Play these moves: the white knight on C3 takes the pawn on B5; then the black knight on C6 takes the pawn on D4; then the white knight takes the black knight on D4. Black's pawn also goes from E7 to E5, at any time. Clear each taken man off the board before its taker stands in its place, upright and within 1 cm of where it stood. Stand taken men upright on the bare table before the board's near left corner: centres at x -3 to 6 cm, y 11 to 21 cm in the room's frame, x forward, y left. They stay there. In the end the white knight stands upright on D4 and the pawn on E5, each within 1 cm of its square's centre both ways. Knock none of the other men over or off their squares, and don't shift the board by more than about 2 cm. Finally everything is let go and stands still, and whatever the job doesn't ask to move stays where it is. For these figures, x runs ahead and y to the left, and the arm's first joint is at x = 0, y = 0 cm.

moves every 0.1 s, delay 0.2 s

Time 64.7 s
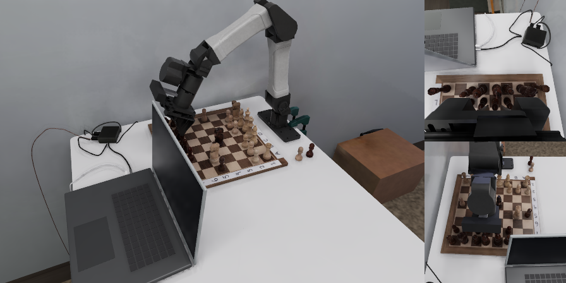C538 R474644445455588484466500594029

R501508501
R502506501
R504507502
R506508503
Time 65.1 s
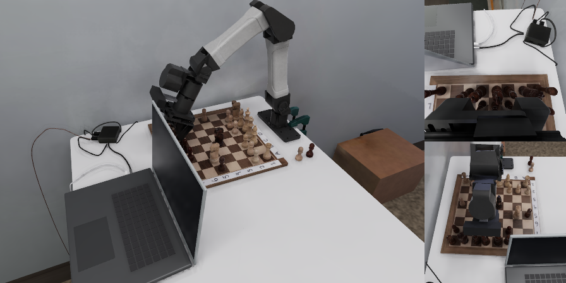C538 R473648445454587483466500594029

R506508503
R506507503
R504504501
hold
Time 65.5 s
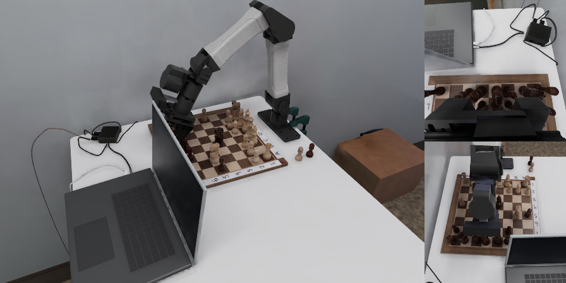C538 R473649445454587484466500594029

hold
hold
hold
R500499500500500500478
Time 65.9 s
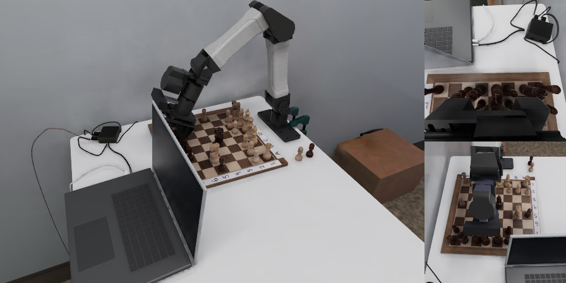C538 R474650445455588484466500594029

R500499500500500500478
R500499500500500500489
R500499500500500500494
R500500500500500500494
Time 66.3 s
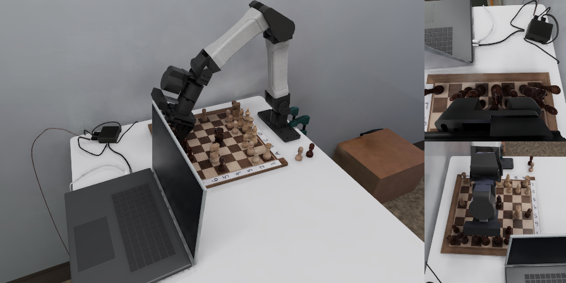C538 R474650445455588484466500594014

R500499500500500500494
R501493500
R502486501500499500490
R513481505500493500490
R524475509500487500490
R539476514500479501490
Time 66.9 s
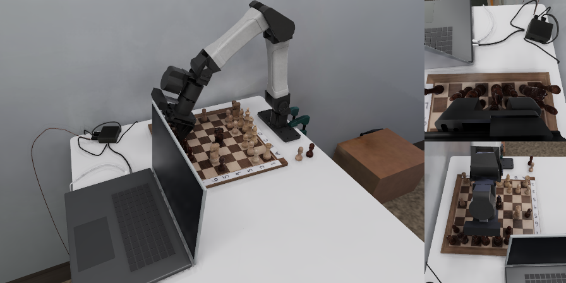C538 R475650446456588484466500594014

R551484517500473500490
R551498514500473498490
R543507510500475497490
R527513503500482498490
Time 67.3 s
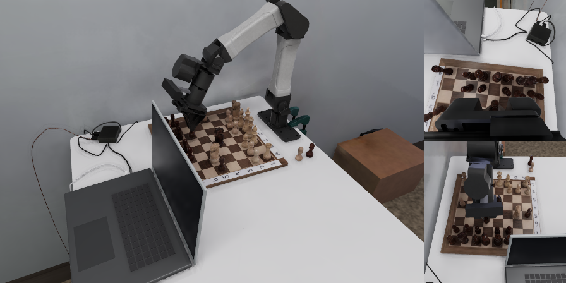C538 R486644452457587476449499586014

R515514499499488499490
R506510497499492501490
R499504496498495503490
R495500496498496503490
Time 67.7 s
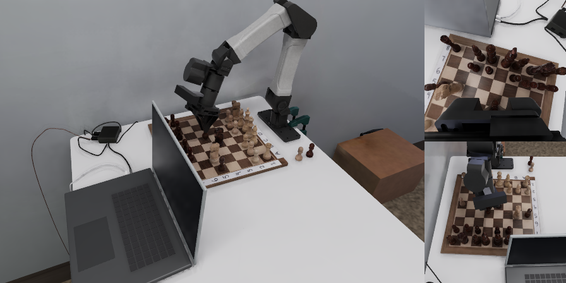C538 R494649454465589472439501579014

R495498496498497503490
R497498496498498502490
R498498497498498502490
R499498497
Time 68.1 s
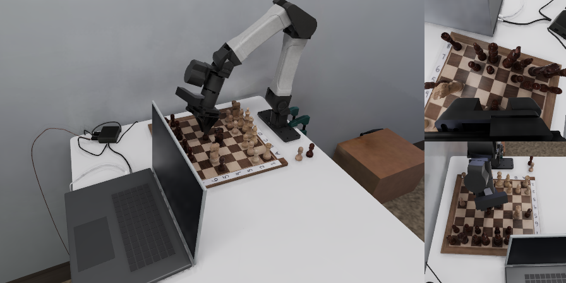C538 R494649453464589471438500578014

R499498497
R499498498
R499498499
hold
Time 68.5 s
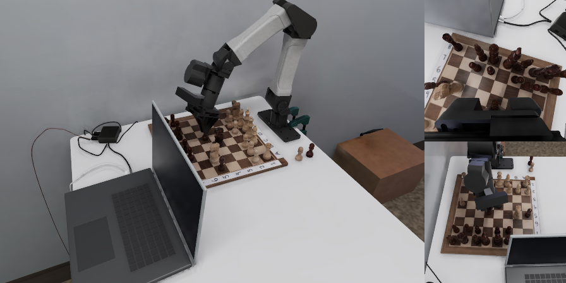C538 R493650453464588470437500578014

hold
hold
hold
R500498500500500500516
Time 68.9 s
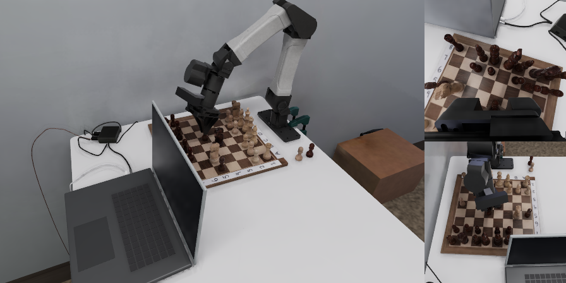C538 R493649453463588469436501577014

R500498500500500500516
R500492500500500500515
R500485500
R501470500
R500455500
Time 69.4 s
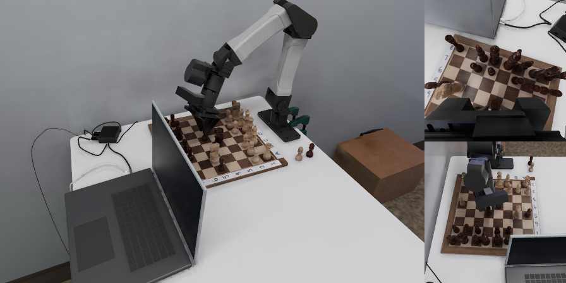C538 R494649453463588469436500577028

R509453497500502500500
R522459495500503499500
R542479493501505496500
R552493492502507493500
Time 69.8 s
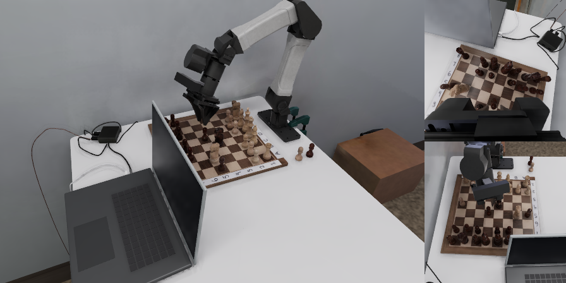C538 R493635452458585467436498577028

R545505495503508493500
R537515500504509492500
R521516505504509493500
R512512506504507495500
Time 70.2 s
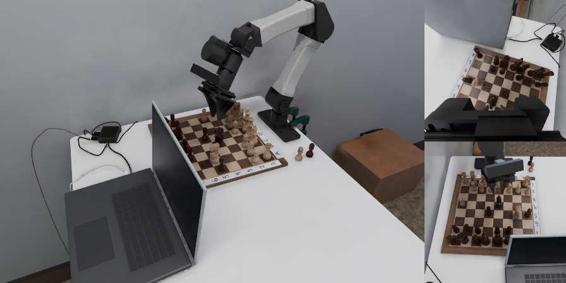C538 R506632447459585466437500578028

R505506505503506497500
R504503504502504498500
R504503503502503498500
R504503503502503498500
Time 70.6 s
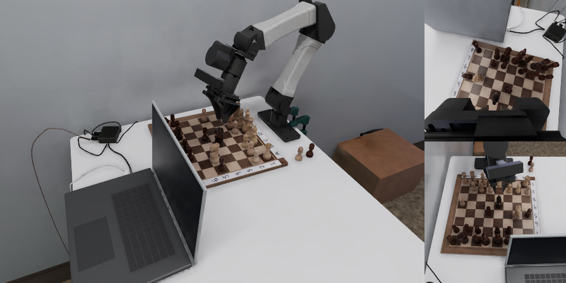C538 R508634448460586469440501580028

R504503503502502498500
R503503502502501498500
R502502502
R501502501
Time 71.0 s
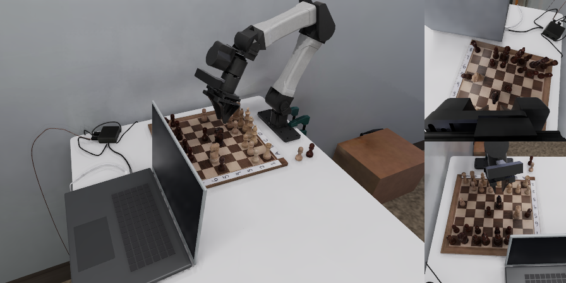C538 R508634449460587471442500581028

hold
hold
hold
R495508496
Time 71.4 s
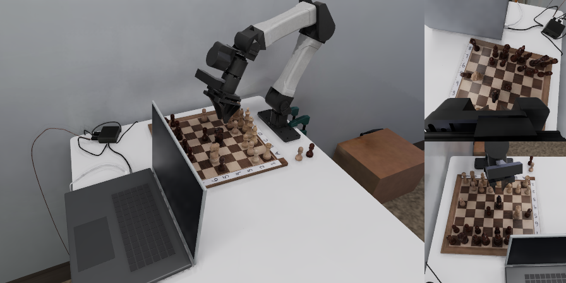C538 R509634449460587472442500581028

R490515494
R488527492
R486533492
R486526492498500503500
R486515493497501505500
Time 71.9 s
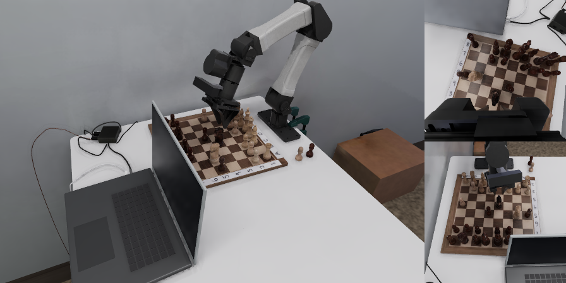C538 R509643449465590474442501581028

R484502492496501507500
R486497493497500507500
R489496494497500505500
R491496496498500504500
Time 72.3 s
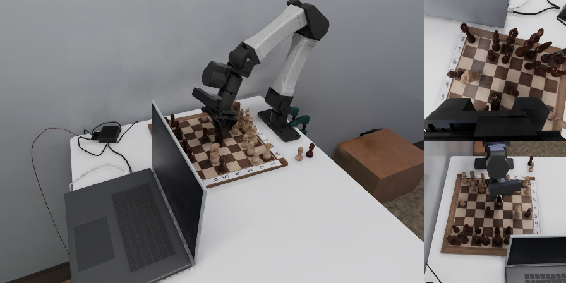C538 R508647448465590474442501581028

R493497496498500503500
R493497496498500503500
R494497497499500503500
R496498498
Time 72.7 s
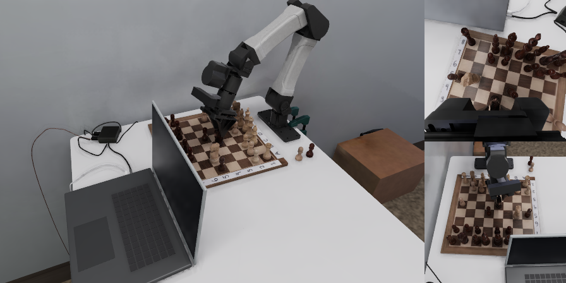C538 R506647447462589473442500581028

R498499499
hold
hold
hold
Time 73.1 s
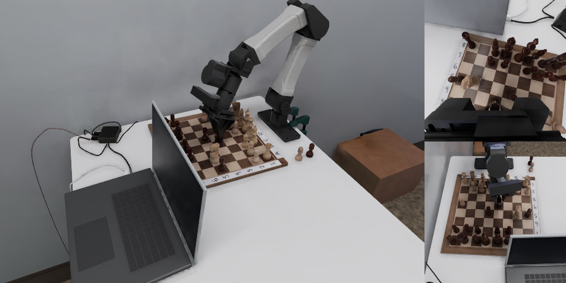C538 R505646447461588472442500581028

hold
R501500500500500500479
R501500500500500499479
R501500500500500499488
R500500500500500500490
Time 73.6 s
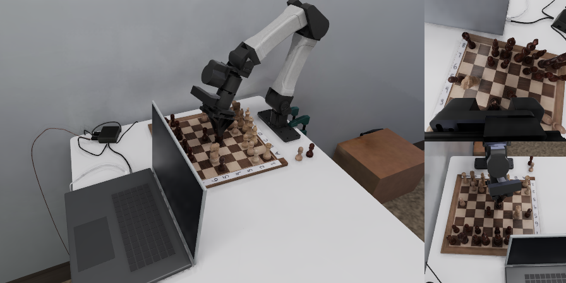C538 R505646447461588472442500581019

R500500501500500500490
R500500501500500500490
R503491500500499500490
R505482500500498500490
R522463499500491500490
R536443496499483500490
R559433494499472501490
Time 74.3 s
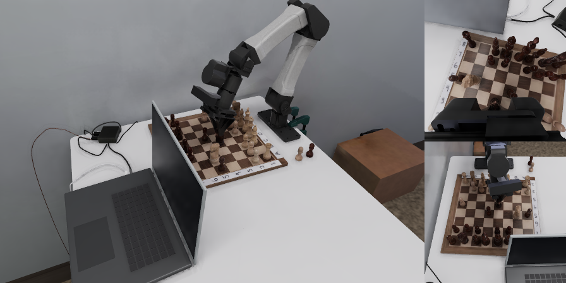C538 R507644447462588473441500581018

R579435494500464499490
R596458497502459496490
R602479501505458493490
R602509505506459493490
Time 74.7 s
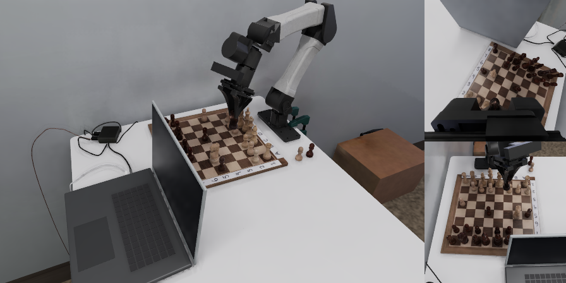C538 R524622442466584457419497558018

R597527506506460494490
R585547507506467496490
R571556507506474498490
R546552502503487500490
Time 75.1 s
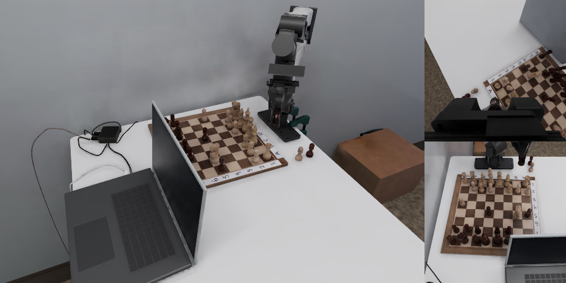C538 R554625440493585448401499512018

R528542493498496500490
R511528486493504500490
R505521484492505499490
R502514486493505499490
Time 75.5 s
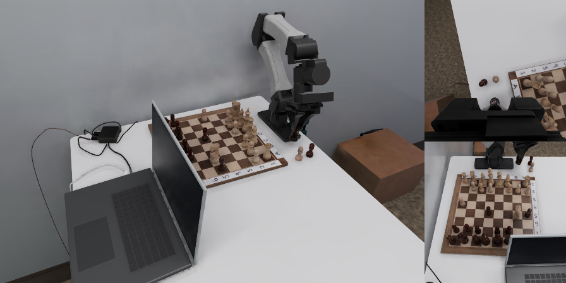C538 R571644445505590457401499487018

R501509489494503499490
R501503491495502499490
R501500492496501499490
R501499494497501499490
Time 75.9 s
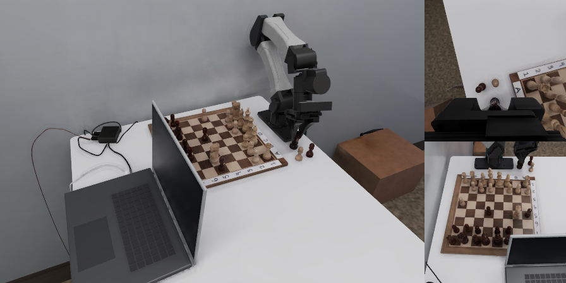C538 R571649443503589454400499490018

R501499496
R501500497
R500500497
R500500498
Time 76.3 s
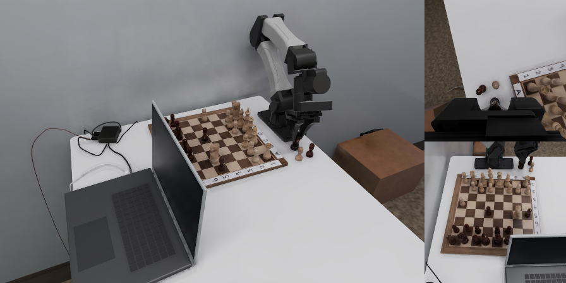C538 R572649442504588453400499491018

hold
hold
hold
hold
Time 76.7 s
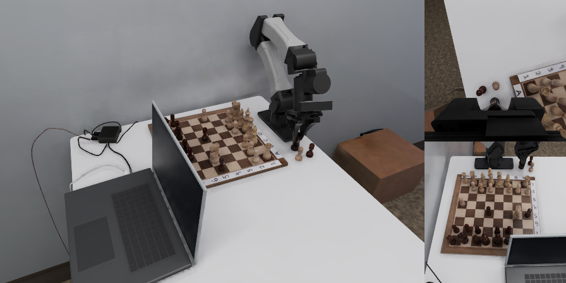C538 R572649441504588452400500491018

hold
R500500500500500500516
R500499500500500500516
R500492500500500500515
R500485500
R499469500
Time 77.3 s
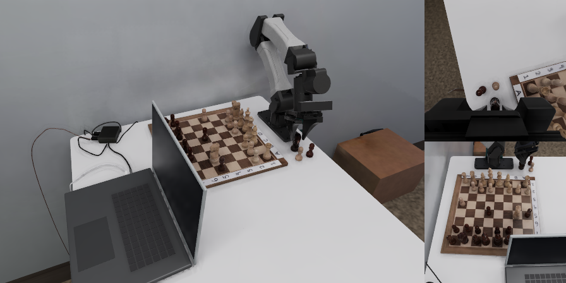C538 R572649441504588452400500491034

R498455500
R486456497500506500500
R474467499502511501500
R453486500505519501500
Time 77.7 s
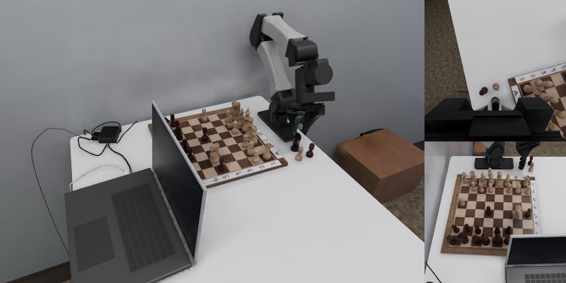C538 R572639439504585448400500493033

R442496499506522500500
R434498493504525499500
R433496486502524499500
R432491477497523500500
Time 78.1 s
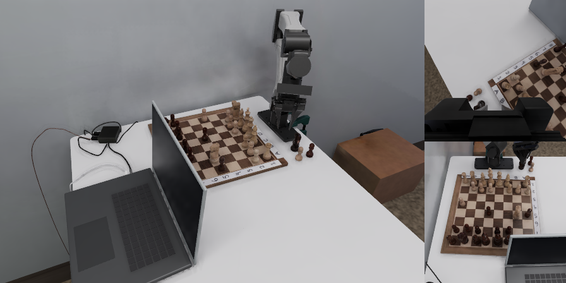C538 R551636439484588455405498531033

R428489471495524502500
R424488469493526503500
R421487469493529504500
R425487472494529505500
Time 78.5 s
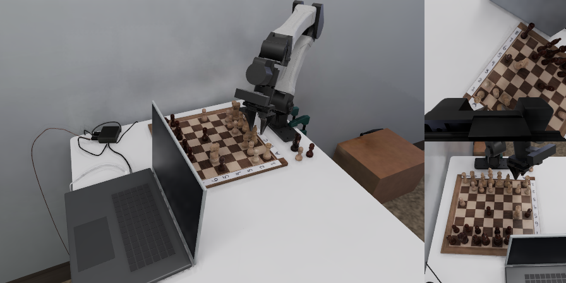C538 R533637436475591466417499556033

R431488476495528505500
R449490482496521504500
R463491488496516503500
R479493493497509502500
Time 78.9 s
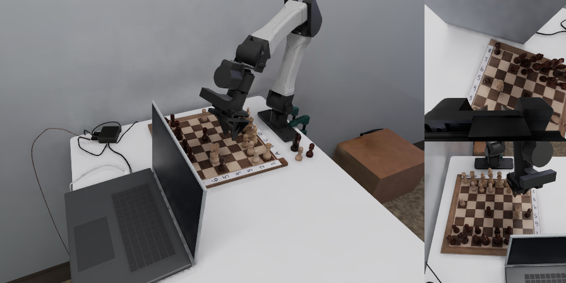C538 R509636429463589473439499579033

R488494495498505502500
R492494496499503501500
R493495496
R494495496
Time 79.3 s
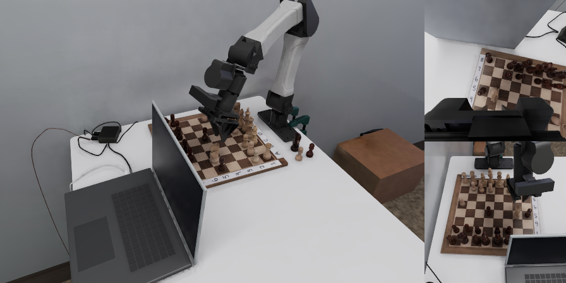C538 R506636428461588475445499584033

R494495496
R495496497
R497497499
hold
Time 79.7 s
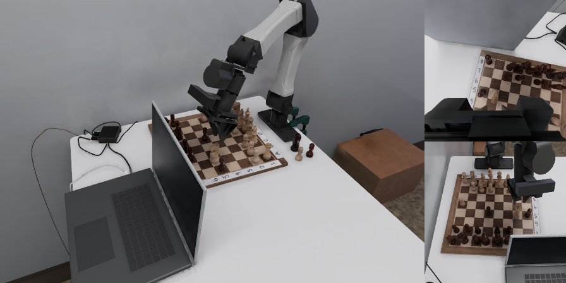C538 R504635427459588474446500584033

hold
hold
hold
hold
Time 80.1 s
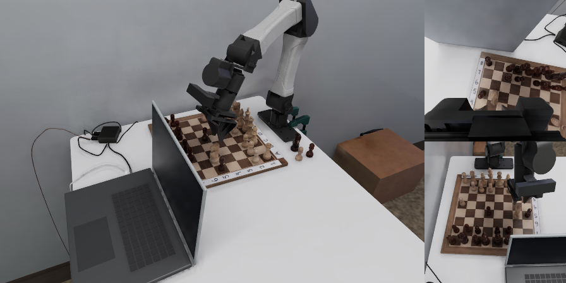C538 R504634427459588474446500584033

R497508498
R492515495
R490527494
R490535492
R493531495
R497525497
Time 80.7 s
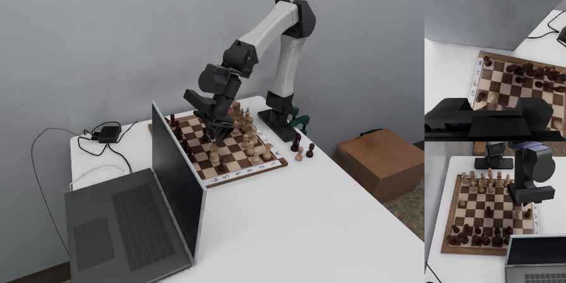C538 R502640425460589476447499585033

R498513497498499502500
R498506497498499503500
R499505498
R501506500
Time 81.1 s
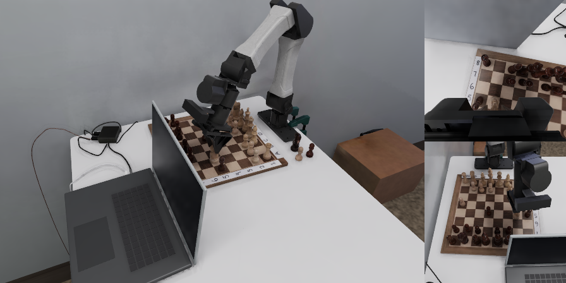C538 R501645425460589476447499585033

R503507501
R503507502
R503506502
R502502500
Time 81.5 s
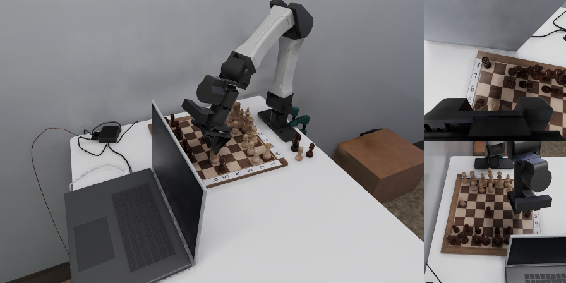C538 R501646425459588475447500585033

hold
hold
hold
hold
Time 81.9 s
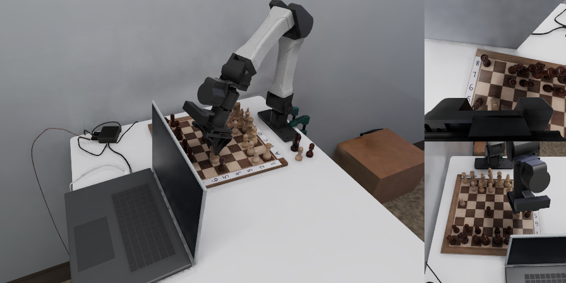C538 R501647425459588475447499585033

hold
R500499501500499500473
R500499501500499500473
R500499500500499500486
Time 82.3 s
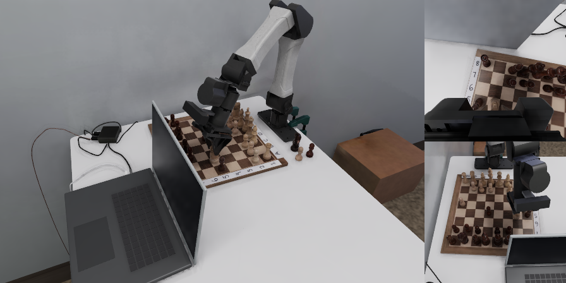C538 R501647425459588475447499585028

R501499500500499500491
R501499500499500500491
R501499500499500500491
R501492501
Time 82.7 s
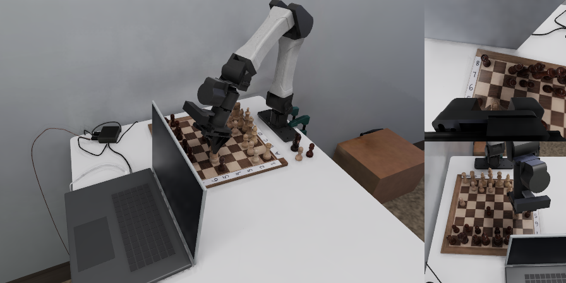C538 R501647425459588475447499585017

R501485502
R504481514
R506477525
R508481541
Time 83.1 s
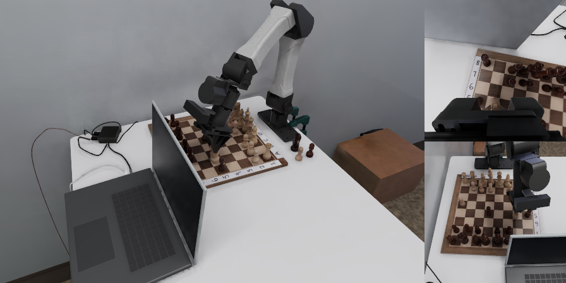C538 R501646426459588475446499584017

R514490553
R519505550502498496490
R519513541503496494490
R514518521502495495490
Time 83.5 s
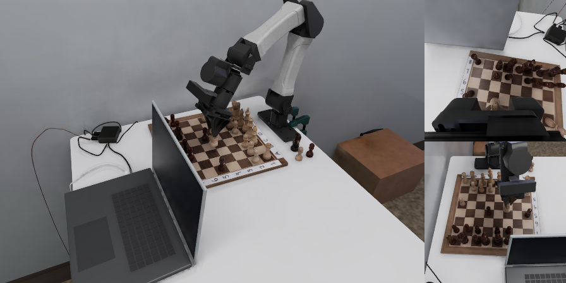C538 R502639441454585475450498587017

R510521508500495496490
R506517501499497497490
R500510497
R495503496
